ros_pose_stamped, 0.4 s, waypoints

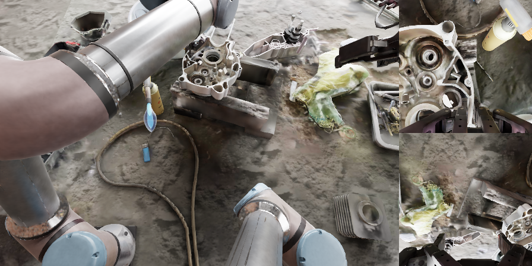R 381 -340 437, 49 2 -87, -2 100 1, 88. L 644 29 223, -1 0 -100, 45 89 0, 12. Camera 73 1 744, 42 -1 -91, -1 -100 1
right_pose: {position: {x: 0.3814, y: -0.3396, z: 0.4369}, orientation: {x: -0.007, y: 0.967, z: 0.007, w: 0.254}}
right_gripper: {position: 0.0876}
left_pose: {position: {x: 0.6442, y: 0.0289, z: 0.2234}, orientation: {x: -0.230, y: -0.973, z: -0.001, w: 0.004}}
left_gripper: {position: 0.0116}

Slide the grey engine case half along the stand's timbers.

left_pose: {position: {x: 0.6461, y: 0.0368, z: 0.2242}, orientation: {x: -0.226, y: -0.974, z: -0.001, w: 0.000}}
left_gripper: {position: 0.0000}
